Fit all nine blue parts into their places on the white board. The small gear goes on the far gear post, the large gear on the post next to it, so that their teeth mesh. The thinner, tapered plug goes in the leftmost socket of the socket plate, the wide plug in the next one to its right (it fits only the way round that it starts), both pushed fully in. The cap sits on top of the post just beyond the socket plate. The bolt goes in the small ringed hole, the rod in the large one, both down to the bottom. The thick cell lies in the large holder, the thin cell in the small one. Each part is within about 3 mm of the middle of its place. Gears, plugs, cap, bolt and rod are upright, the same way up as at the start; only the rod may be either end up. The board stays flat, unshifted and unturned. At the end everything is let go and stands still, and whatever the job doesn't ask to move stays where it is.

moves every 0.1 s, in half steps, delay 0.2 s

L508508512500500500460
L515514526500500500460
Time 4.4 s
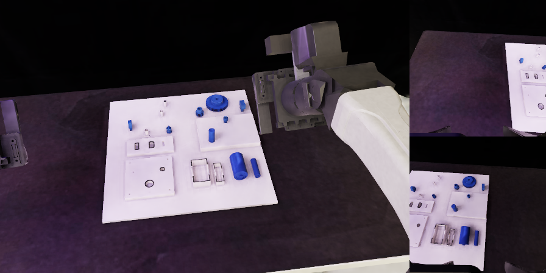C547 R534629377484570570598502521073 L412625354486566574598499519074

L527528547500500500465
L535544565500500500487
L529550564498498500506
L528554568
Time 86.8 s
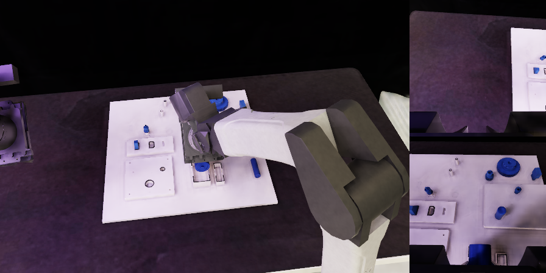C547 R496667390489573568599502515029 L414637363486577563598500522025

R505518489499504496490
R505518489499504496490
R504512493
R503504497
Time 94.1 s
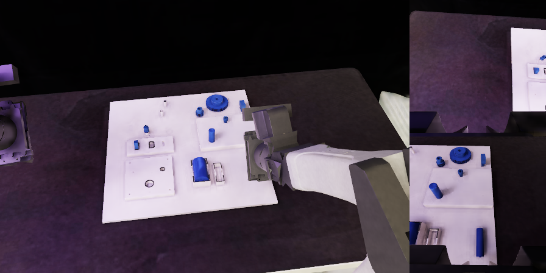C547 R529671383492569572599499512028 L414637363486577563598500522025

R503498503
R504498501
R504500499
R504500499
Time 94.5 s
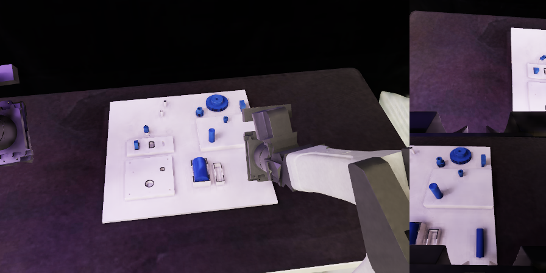C547 R529671383491568573599499513028 L414637363486577563598500522025

hold
hold
hold
hold
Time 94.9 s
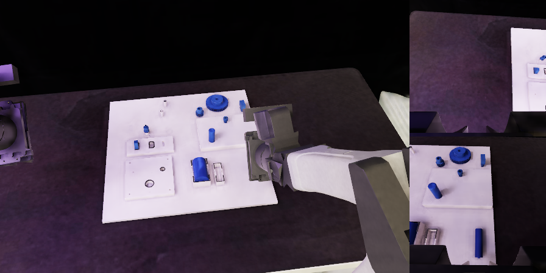C547 R529671383491568573599499513028 L414637363486577563598500522025

R499504512
R497508524
R496512538
R491508549
R489490553507500504500
R488482555511500505500
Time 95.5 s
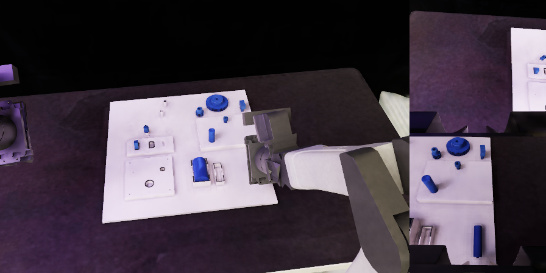C547 R530677384492572569599498513028 L414637363486577563598500522025

R489482549511500505500
R489486543509500504500
R490490535510500502500
R491492533510500502500
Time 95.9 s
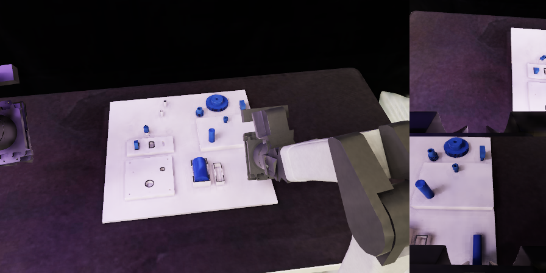C547 R529678388492571570599499513028 L414637363486577563598500522025

R491492531508500502500
R492496527508500502500
R493496523506500501500
R493496523508500502500
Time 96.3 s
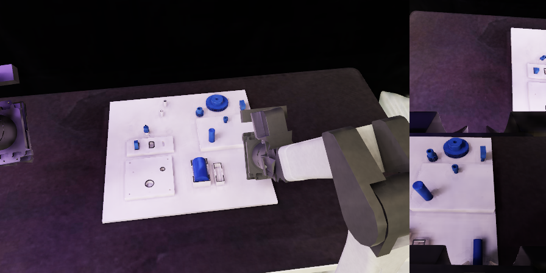C547 R529680389491571570599499513028 L414637363486577563598500522025

R494496519506500501500
R494494517
R497494514
R497496512
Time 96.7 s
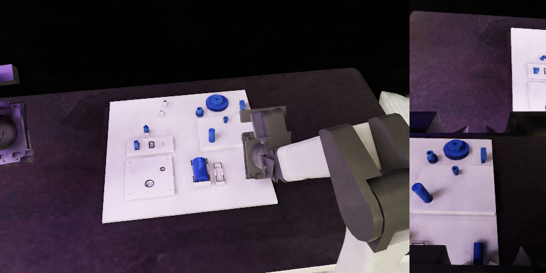C547 R528680391491569571599499513028 L414637363486577563598500522025

R497496512
R495496511
R496494509
R498494510
